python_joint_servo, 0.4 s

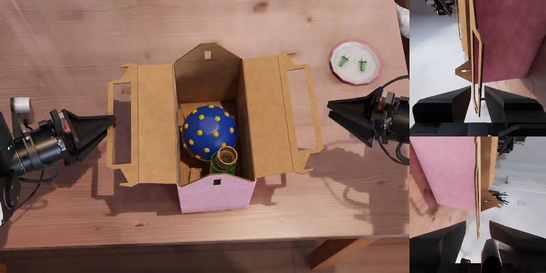R joints -10 82 45 -13 -67 36, 321 -192 197, 39 88 -27, 2 29 96, 34. L joints 4 85 31 31 67 -63, 326 169 170, 43 -89 -16, -1 17 -98, 19. Camera -2 29 885, 39 -2 -92, -4 -100 0
right.servo_j([-0.170, 1.430, 0.787, -0.230, -1.175, 0.625])
right.gripper.move(0.034)
left.servo_j([0.075, 1.491, 0.536, 0.546, 1.177, -1.096])
left.gripper.move(0.019)

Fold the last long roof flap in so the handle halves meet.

right.gripper.move(0.035)
left.servo_j([0.070, 1.488, 0.541, 0.540, 1.164, -1.099])
left.gripper.move(0.000)
